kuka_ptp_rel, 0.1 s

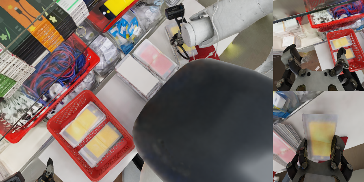R joints 39 -22 -76 -120 60 45 -9, 311 -379 64, 26 -15 -95, -47 -88 1, 81. L joints 109 -79 -121 -134 51 -29 -60, 359 334 224, 79 -25 -56, -29 -96 1, 120. Camera 169 49 1100, 13 -14 -98, -74 -67 0

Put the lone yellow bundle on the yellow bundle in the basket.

R: PTP_REL {A1 3.97, A2 -1.38, A3 -3.51, A4 -0.85, A5 1.89, A6 -0.83, A7 -0.09}
R: GRIP(40.0)
